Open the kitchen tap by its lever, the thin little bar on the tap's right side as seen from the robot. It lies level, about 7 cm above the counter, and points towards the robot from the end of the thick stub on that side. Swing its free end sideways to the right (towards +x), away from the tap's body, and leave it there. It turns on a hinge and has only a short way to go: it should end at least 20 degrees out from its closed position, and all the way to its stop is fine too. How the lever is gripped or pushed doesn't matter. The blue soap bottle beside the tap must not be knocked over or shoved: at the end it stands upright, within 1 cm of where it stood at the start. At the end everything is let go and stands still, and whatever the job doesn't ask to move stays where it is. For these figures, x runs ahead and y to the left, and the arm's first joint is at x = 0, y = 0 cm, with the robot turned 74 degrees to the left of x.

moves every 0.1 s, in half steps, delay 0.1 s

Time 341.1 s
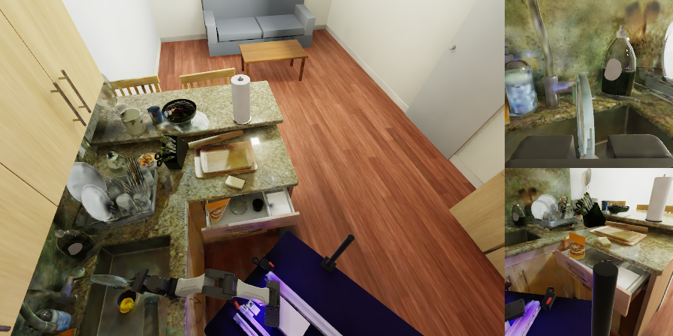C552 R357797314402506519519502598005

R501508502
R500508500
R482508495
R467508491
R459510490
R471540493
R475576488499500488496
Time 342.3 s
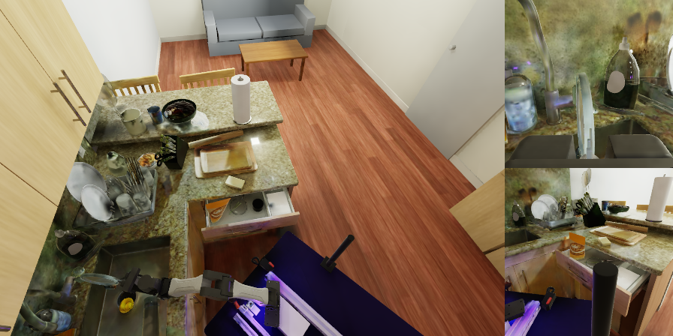C552 R349791313402502519519502598005

R478564489499500491496
R484570487499500488496
R489574488499500488496
R492572488499500488496
R493570490499500488496
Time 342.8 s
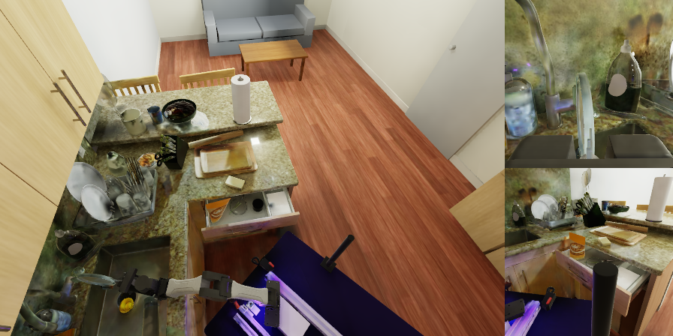C552 R346790313402502520520503598005

R494570492498500490496
R494568492499500491496
R496562491499498491496
R498542494498498494496
R501514497
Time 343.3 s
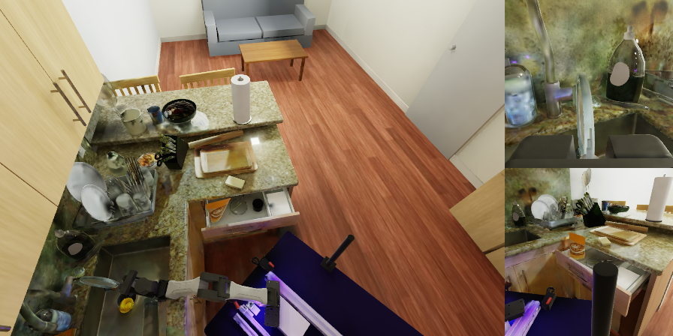C552 R346798312402506519520502598005

hold
R500494500
R501496502
R501496502
R501496502
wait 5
R499498520
R495498538
R492498545
R490496556
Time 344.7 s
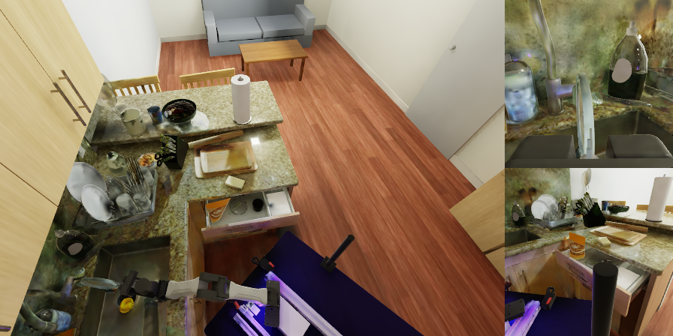C552 R345799312402506518518502598005

R487496555
R489504537
R490514524
R490520521
R489518527
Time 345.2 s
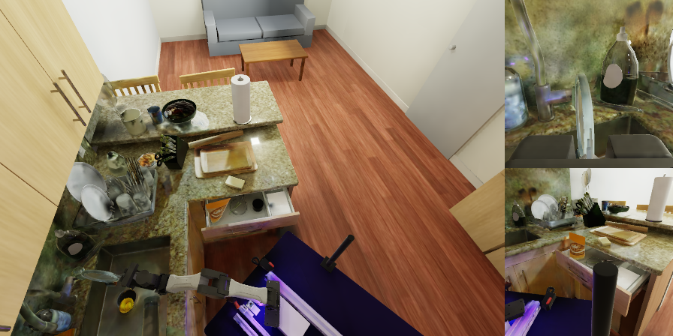C552 R345796319402505518519503598005

R489516534
R492514537
R493514539
R494514533
R494514526
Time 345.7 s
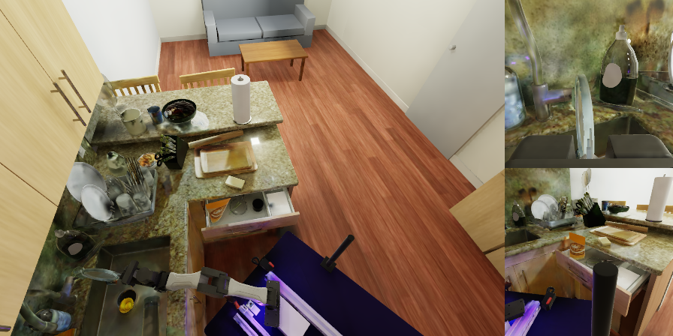C552 R344797321402505517517503598005

R493514522
R495516521
R495516521
R496516519
R498514518
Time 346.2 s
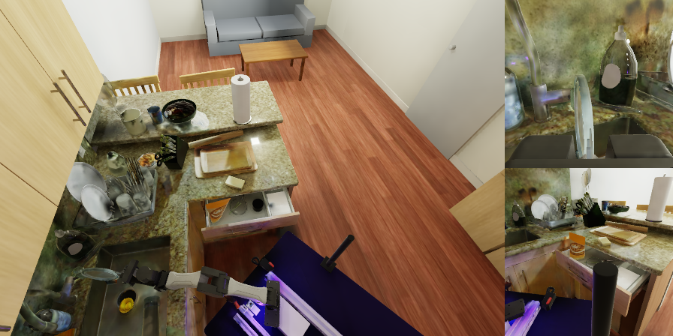C552 R343797322402505517517503598005

R499510516
R498504508
hold
hold
hold
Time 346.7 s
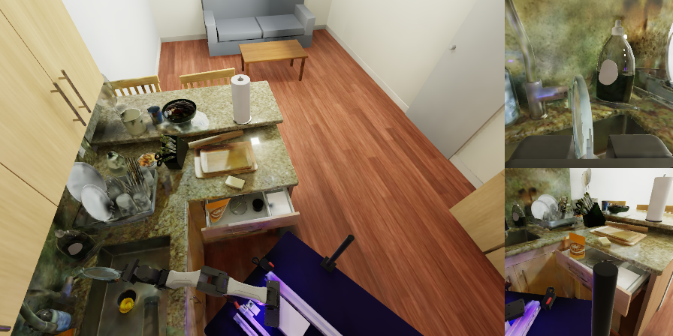C552 R343799324402506518518503598005

R525496483
R549496466502504499496
R554498465
R545476445500508500496
R531444415503512508496
R524426408502510510496
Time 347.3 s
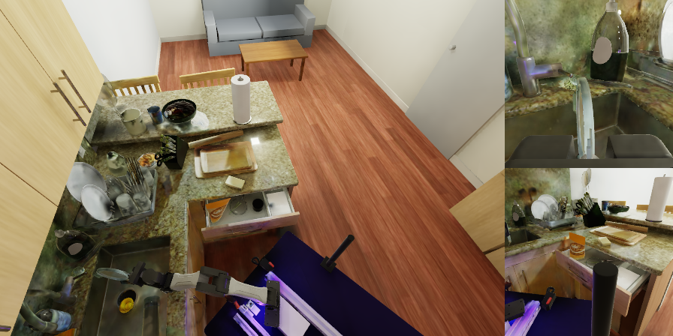C552 R350810323404513523524502597005

R523430399501510509496
R526444407500514507496
R527454430500518507496
R524468430499520506496
R523476424498522504496
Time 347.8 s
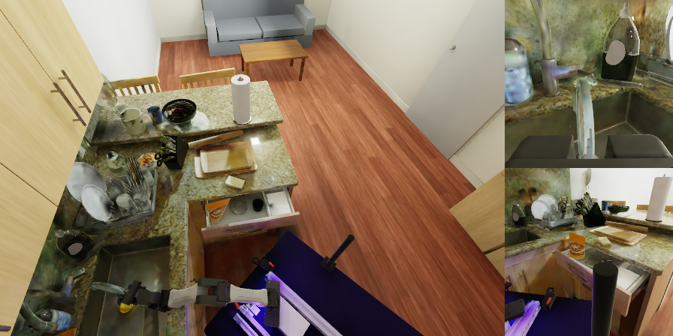C552 R351808305405512530530500595005

R520478430498520504496
R513488423498520504496
R506494425498520504496
R504508432497518502496
R509522453497514499496
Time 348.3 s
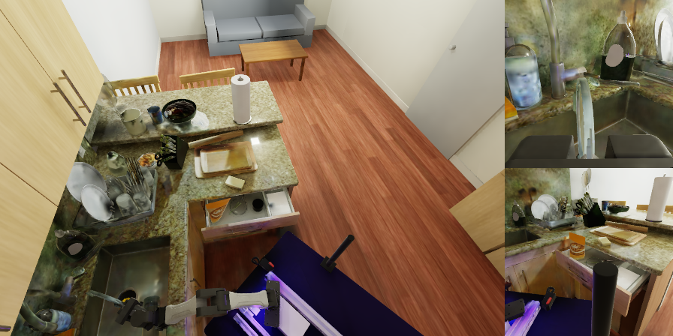C552 R352806292409510541541500591005

R509528460498512497496
R508522463498512497496
R505512462497510499496
R505504455497506502496
R504504453
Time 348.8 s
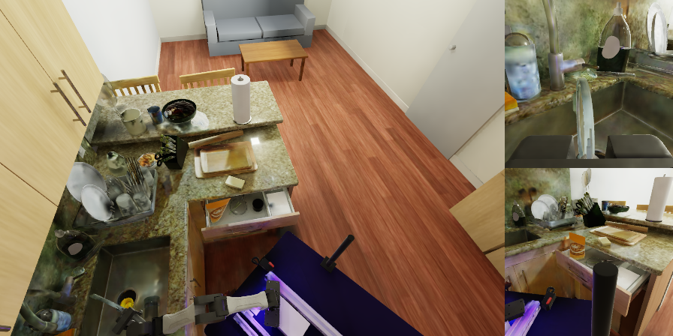C552 R352810287413512548549499587005

R505508458498504501496
R505510462
R507512464
R505512462497502499496
R505508465
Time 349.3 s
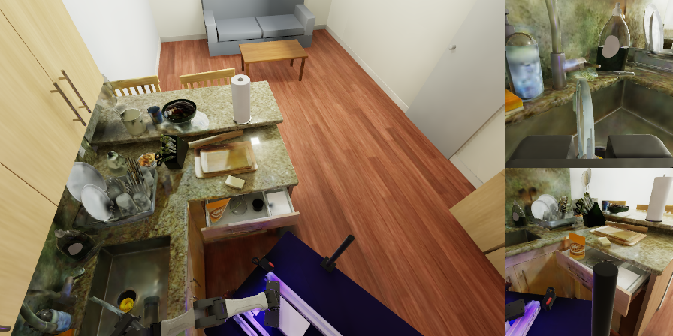C552 R352811283415512551552500586005

R504504468
R503502473
R503502476
R505504475
R505504475
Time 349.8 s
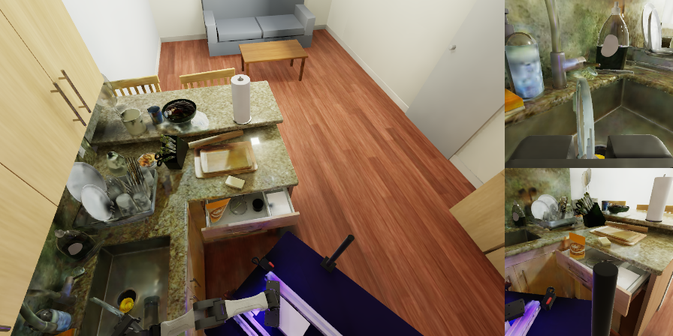C552 R352811282416512552553500585005

R503506476
R503504483
R503504493
hold
R501502504
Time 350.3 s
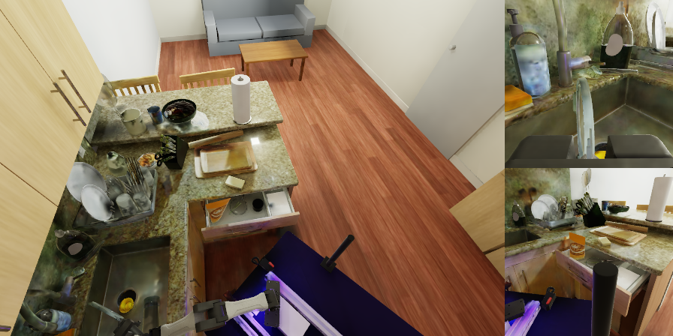C552 R353812278415512551551501586005

R501502504
R501502504
R501502504
R501502504
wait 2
R495520503502502499496
R491534504503502501496
R488540504
R490534502
R488516504501502504496
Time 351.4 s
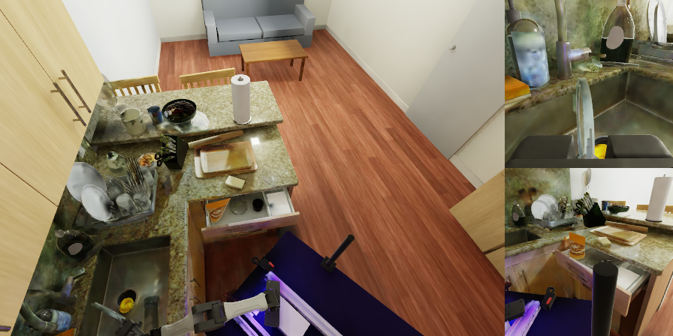C552 R353819278415514551552499586005

R485496503501502509496
R486486505500502510496
R489486505500502507496
R489492505502502506496
R487498506
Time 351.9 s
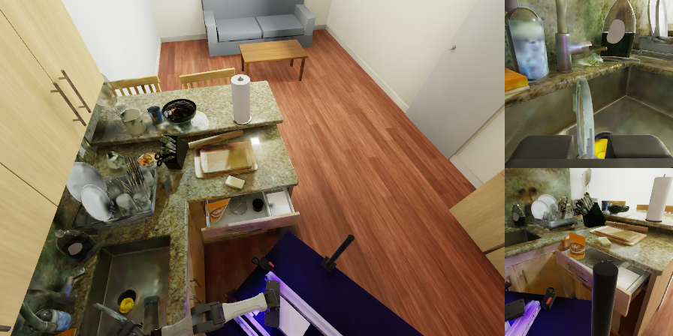C552 R352823278415513552552500585005

R490502507
R493498507
R493490507
R493488507
R493488507
